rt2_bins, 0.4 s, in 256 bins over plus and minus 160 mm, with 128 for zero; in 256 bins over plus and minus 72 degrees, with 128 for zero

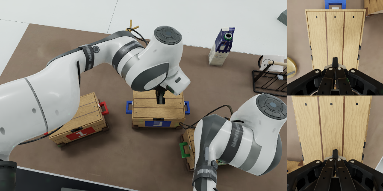R 370 -242 138, 0 -1 -100, -95 -30 0, 0. L 500 9 175, 0 0 -100, -99 -17 0, 0. Camera 147 0 880, 44 9 -89, 19 -98 -1

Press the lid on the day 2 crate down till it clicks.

0 128 128 128 128 128 128 255 128 128 128 128 128 128 254
